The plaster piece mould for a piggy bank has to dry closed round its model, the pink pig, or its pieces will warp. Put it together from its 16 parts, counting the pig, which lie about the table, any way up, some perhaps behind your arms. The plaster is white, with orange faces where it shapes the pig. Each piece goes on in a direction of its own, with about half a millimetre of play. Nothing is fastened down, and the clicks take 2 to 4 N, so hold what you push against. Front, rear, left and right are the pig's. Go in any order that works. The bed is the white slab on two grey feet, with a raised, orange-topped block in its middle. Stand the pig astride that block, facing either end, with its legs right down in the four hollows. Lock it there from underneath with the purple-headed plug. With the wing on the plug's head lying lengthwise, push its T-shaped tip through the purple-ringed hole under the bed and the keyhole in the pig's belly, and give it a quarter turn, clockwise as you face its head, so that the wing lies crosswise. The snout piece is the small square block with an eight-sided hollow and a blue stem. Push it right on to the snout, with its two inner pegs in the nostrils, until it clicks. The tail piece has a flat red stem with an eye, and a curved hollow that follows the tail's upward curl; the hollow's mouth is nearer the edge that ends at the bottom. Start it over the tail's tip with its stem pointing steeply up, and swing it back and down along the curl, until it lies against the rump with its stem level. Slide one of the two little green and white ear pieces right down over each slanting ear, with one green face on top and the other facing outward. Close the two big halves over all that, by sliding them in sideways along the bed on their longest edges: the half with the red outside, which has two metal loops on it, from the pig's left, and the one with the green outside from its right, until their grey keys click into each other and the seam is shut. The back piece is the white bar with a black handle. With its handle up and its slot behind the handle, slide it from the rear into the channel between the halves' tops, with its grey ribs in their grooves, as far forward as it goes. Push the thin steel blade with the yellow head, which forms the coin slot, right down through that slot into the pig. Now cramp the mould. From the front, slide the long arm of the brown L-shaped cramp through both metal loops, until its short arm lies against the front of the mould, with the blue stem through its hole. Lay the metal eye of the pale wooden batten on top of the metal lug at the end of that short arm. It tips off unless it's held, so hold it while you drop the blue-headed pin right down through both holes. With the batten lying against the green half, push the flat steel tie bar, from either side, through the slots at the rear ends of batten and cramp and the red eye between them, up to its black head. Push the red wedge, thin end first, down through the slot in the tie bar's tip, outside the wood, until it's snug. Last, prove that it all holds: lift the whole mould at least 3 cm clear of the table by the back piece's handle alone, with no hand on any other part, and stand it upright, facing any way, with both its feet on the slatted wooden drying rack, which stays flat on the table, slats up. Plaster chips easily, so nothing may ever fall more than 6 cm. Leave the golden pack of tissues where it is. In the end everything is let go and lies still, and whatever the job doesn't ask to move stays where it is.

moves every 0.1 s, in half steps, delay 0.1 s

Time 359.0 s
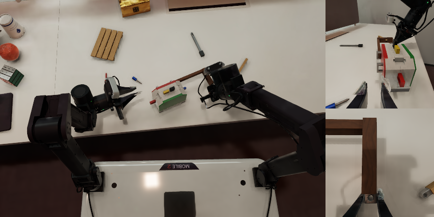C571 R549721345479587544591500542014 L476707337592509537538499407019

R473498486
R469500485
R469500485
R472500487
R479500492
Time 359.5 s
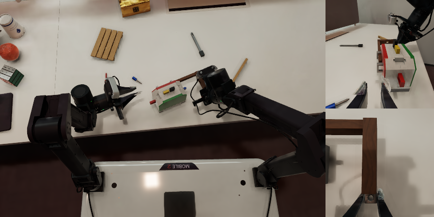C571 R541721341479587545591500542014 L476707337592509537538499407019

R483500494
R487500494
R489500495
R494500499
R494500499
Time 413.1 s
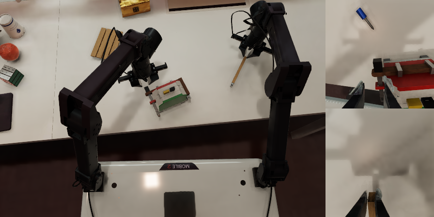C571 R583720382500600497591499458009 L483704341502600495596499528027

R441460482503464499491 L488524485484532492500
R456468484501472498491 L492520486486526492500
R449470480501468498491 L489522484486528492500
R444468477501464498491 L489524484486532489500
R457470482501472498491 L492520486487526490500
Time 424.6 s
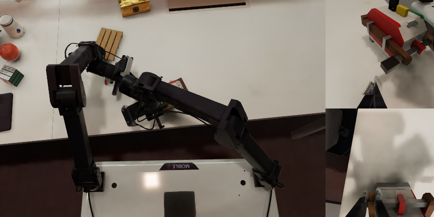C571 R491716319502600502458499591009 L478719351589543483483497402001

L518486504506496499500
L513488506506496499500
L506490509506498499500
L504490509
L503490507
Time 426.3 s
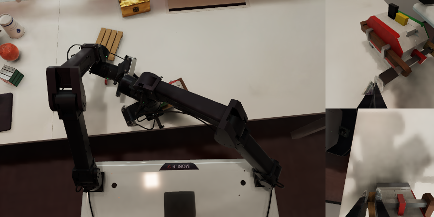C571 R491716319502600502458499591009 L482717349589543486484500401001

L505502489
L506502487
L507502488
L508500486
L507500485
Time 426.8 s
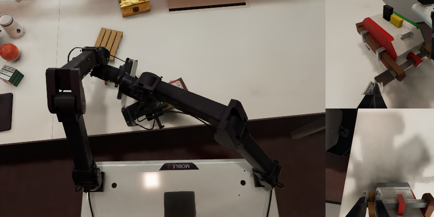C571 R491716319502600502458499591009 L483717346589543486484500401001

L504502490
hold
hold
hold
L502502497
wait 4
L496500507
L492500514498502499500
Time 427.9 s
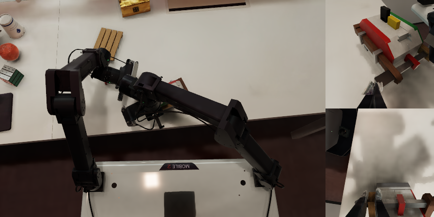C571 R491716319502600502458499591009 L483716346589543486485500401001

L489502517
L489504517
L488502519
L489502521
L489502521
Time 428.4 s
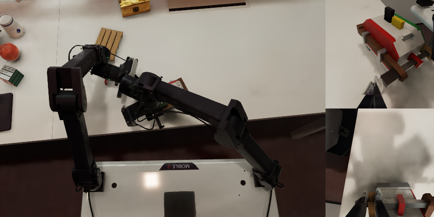C571 R491716319502600502458499591009 L483716349589542484483498401001

L489504517
L491504511
L493504507
L494504506
L494504506
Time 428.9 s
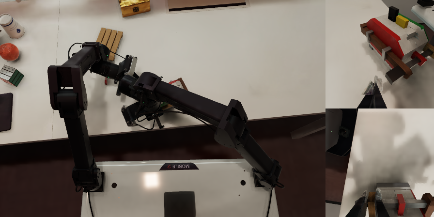C571 R491716319502600502458499591009 L482716350589542484483498401001

L494504506
L494502506
L498502503
hold
hold
hold
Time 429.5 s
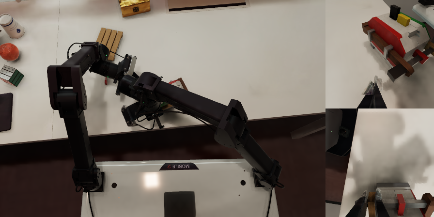C571 R491716319502600502458499591009 L481716351589542485484500401001

hold
R500500500499500502514
R500500500499500502513
R500500500499500502510
R504498498
R502498497
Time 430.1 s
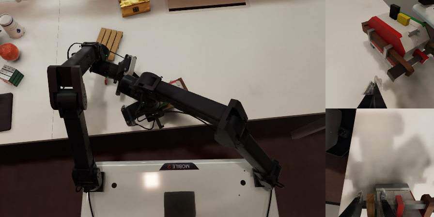C571 R491717319501600502458499591020 L481717351589543485483499401001

R501496498
R503484499501500498500
R504474498
R504458498
R502448497
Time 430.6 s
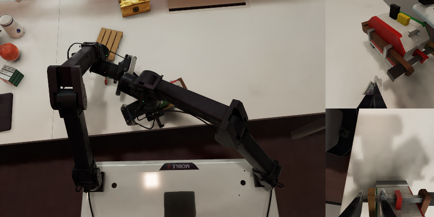C571 R490712319500600502458498591020 L481717351589543485483499401001

R502466497
R506498494499500494500
R505512496499500494500
R501510498
R501510498
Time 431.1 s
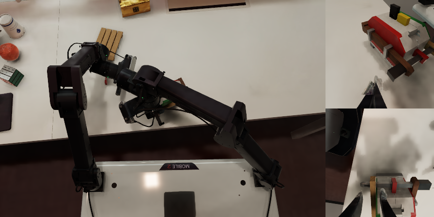C571 R490706319500600502458498591020 L481717351589543485483499401001

R501510498
R503506499
R502504501
hold
hold
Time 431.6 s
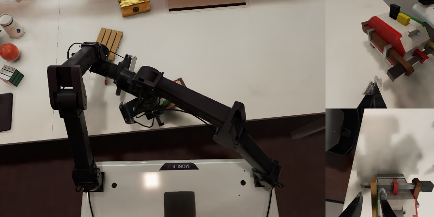C571 R490707319501600502458498591020 L481717351589543485483499401001

hold
hold
L492506502503504511526
L486510503503510521526
L482508514508516529515
L480508521511520531500
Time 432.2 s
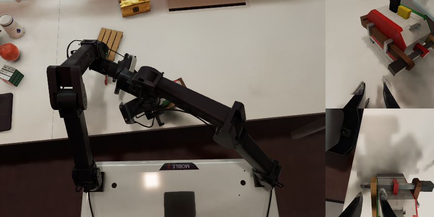C571 R490707319501600502458498591020 L478718353582555482477501403026

L477506521513522532500
L476502520513522532500
L474498519510520532500
L472498518510520532500
L469496516512520533500
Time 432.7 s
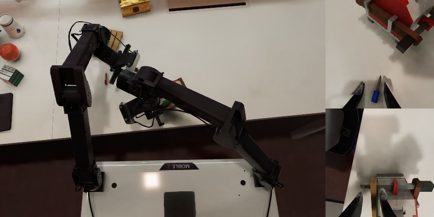C571 R490707319501600502458498591020 L473717359564574478463505407026

L466494517512522533500
L468492518511520531500
L472496515511518528500
L479498508508514521500
L489508503505510515500
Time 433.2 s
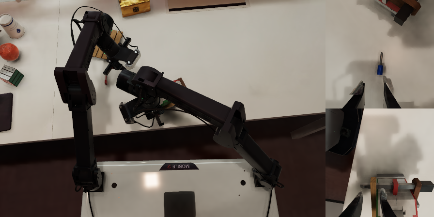C571 R490707319501600502458498591020 L467715364542588479449504414026

L495514497502506508500
L499518497500506507500
L499516497503504507500
L501516498503504507500
L500514500503504507500
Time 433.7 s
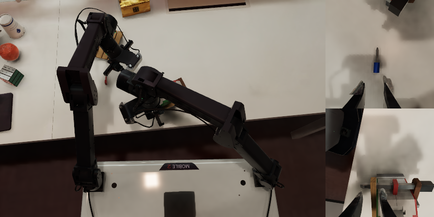C571 R490707319501600502458498591020 L467720363535591478445501417026

L501504503504504505500
hold
L499496502
L499496502
L499496502
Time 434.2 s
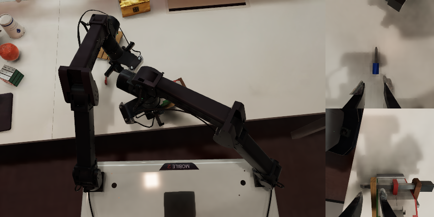C571 R490707319501600502458498591020 L467721363533592478444501417026

L499496502
L499496502
L500496500
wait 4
L507516497
L510528495
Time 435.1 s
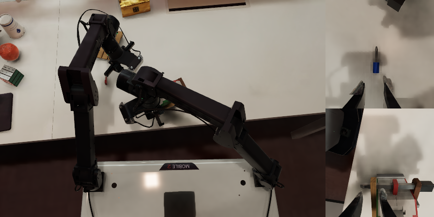C571 R490707319501600502458498591020 L467721362533592479444501417026

L514532497
L509518501
L504512500
L504514498
L507516497
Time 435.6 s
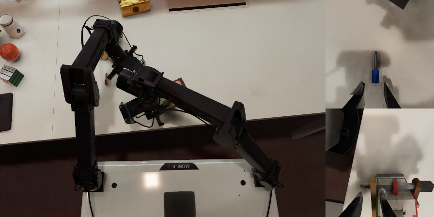C571 R490707319501600502458498591020 L468726361533592478443501418026

L508514498
L507512497
L507512497
L506510499
L504506500
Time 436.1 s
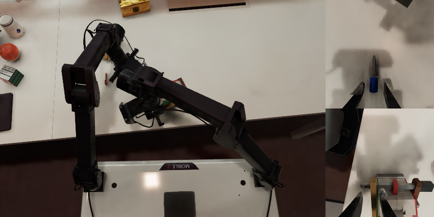C571 R490707319501600502458498591020 L470730360533592479443501418026

hold
hold
hold
L501500498498500499474
L500500500500500500474
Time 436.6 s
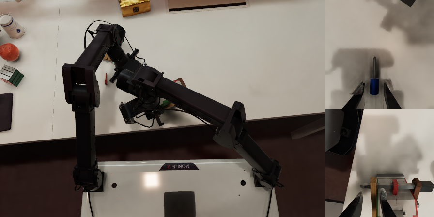C571 R490707319501600502458498591020 L470730360533592479443501418014

L500500500500500500486
L500500500500500500490
L500500500500500500490
L500500500500500500490
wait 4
R520486498490496501500
R542472498483494501500
R559458504477494507500
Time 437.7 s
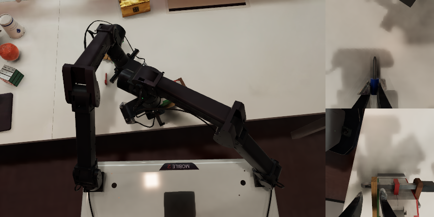C571 R493707318502600498457503590020 L470730360533592479443501418010

R565450513476494511500
R560456514479496511500
R560474517477496514500 L499484494497500501490
R561486515474496519500 L496468491494500501490
R552488518477498518500 L495464490493500503490
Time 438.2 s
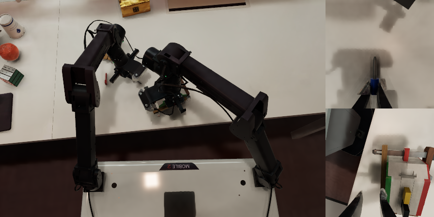C571 R509700323494598479456516588020 L470728360533592477443500418010

R545492523480500521500 L500450486497502508490
R543498518482500522500 L504436479500504514490
R544500516481500523500 L509422478501506517490
R526496511488500519500 L505450484500504512490
R524496510489500521500 L504458479499506516490
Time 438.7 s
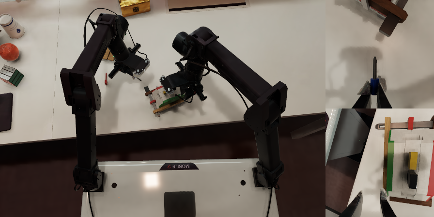C571 R521701330480592467458522588020 L472713357525594477440497420010

R530496512489502526500 L505450473502508523490
R538496514487504528500 L511438471506510525490
R550498522490508534500 L518446467508514529490
R553496521492508540500 L518462467510514537490
R554494522494510543500 L522472472513516539490
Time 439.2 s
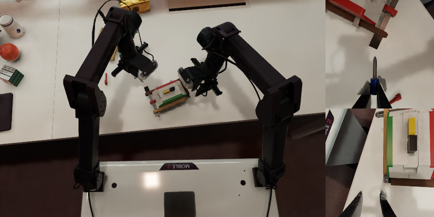C571 R532703334460583461459522589020 L476702350504598481434488425010

R554494522499512544500 L525476478515516540490
R552496518501514543500 L524482484518514539490
R550496517504516543500 L526484488521514539490
R552500516508518540500 L530482490522514537490
R551504513511520540500 L530480493524514536490
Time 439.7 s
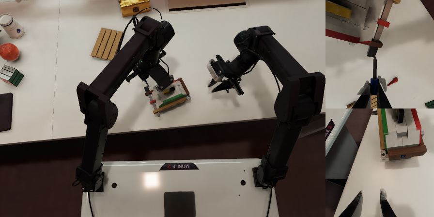C571 R547705338433567469468512594020 L485698345475597500428481433010

R550512507512520538500 L532476494527514533490
R550516503513522536500 L535472496530514531490
R527506503511514524500 L539470494532514527490
R504492505509506513500 L543470496535514527490
R491486504506500509500 L545470495537516523490
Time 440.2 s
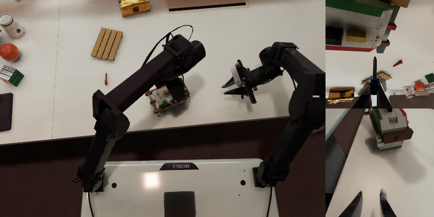C571 R557710339418555482480501598020 L495692342459587527423483439010

R494488501503500507500 L550472496538516522490
R496490500501500506500 L555476494540516518490
R496490500499502506500 L560480495543516515490
R496490500 L566488496544518509490
R498494499 L572498498545518504490
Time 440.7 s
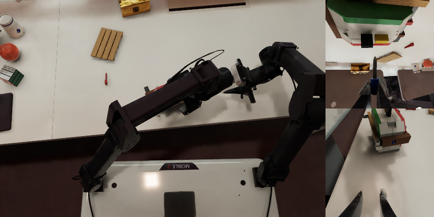C571 R556708339417553483480500598020 L510687338457570557415491447010

L548502502531512503490
L539520501526508504490
L538536500523508505490
L542544498523510505490
L537534497520510503490
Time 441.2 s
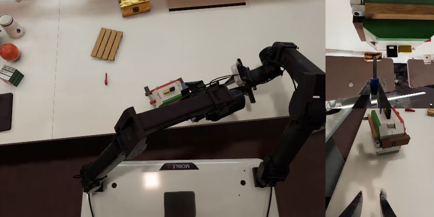C571 R556708339416552483480500598020 L520694336462558572411498455010

L522524502517506503490
L513522506514502504490
L510524504511502505490
L508520503510502504490
L507514504510502504490
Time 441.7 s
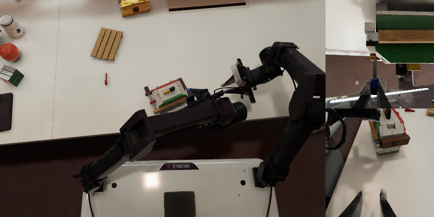C571 R556708339416552483480500598020 L524700335464554576410499457010

L506512506510502504490
L506512506510502504490
L507512504508502503490
L505510503508502503490
L504506505507502504490
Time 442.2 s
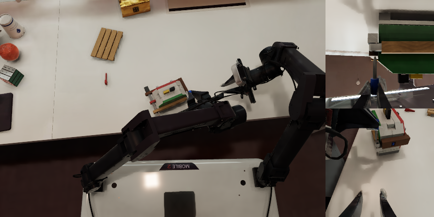C571 R556708339416552483480500598020 L525703334464553577409501458010

L501500506507502504490
L501498506507502504490
L501496506507502504490
L501494506507500504490
L501494506507500504490
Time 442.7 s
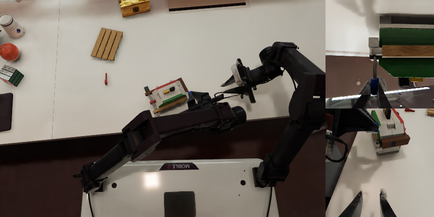C571 R556708339416552483480500598020 L525704335464552578409501458010

L500498504
hold
hold
hold
hold
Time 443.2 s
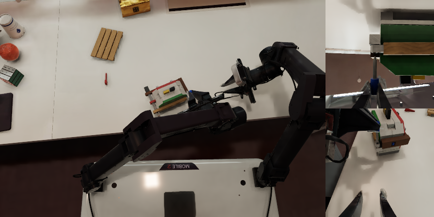C571 R556708339416552483480500598020 L525704335464550579409500458010

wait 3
L502504501499500497490
L502508501
L502510501
L500510500
L498512499
L498516499
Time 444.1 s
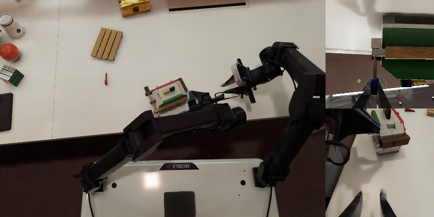C571 R556708339416552483480500598020 L525705335464550579409501458010

L498518499
L500518500
L500516500
L500516500
L500518500
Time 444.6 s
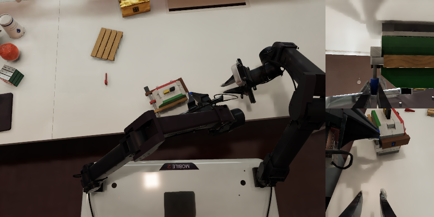C571 R556708339416552483480500598020 L525709335464549579409501458010

L501520498
L501518498
L499518497
L499514497
L499510497
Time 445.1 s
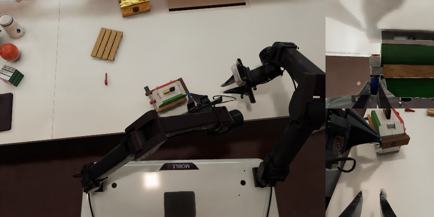C571 R556708339416552483480500598020 L525711335464549579409502458010

L501506498
L501506498
L499506497
L499504497
hold
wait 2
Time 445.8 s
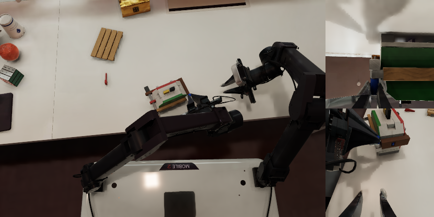C571 R556708339416552483480500598020 L525712335464549579409501458010

hold
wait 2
L500500500498500499514
L500500500498500499513
L500500500500500500511
L499494502
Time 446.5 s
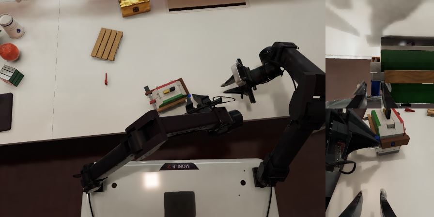C571 R556708339416552483480500598020 L525713335465551578409501458022

L499494502
L499494502
L499496502
L501490494
L506484483
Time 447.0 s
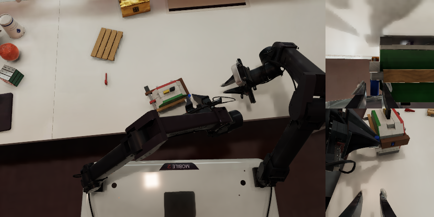C571 R556708339416552483480500598020 L525712334464551578409500458022

L511482479
L510484480
L507490488
L506496490
L506498490
